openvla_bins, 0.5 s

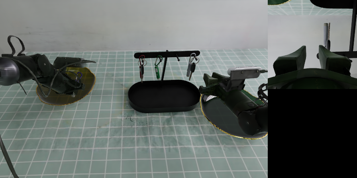R 271 -45 583, -15 -56 81, -99 10 -11, 25. L -229 8 623, 11 29 95, -99 -7 14, 13. Camera 527, -1 -70 -71

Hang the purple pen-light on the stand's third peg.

176 124 127 111 143 144 67 171 132 111 155 143 134 0
